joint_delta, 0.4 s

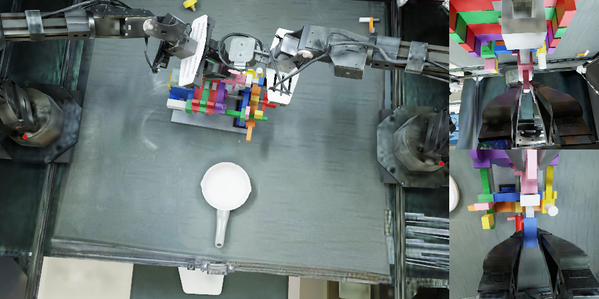R joints -13 -1 14 0 63 -6, 86 -87 176, 6 22 -97, 99 -10 4, 16. L joints 20 0 22 -39 30 -127, 95 -6 196, -9 -71 -70, 99 -11 -1, 8. Camera -272 -11 1031, 23 1 -97, 7 -100 0

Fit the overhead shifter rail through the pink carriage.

R476511489551501464484 L497502496505500490492
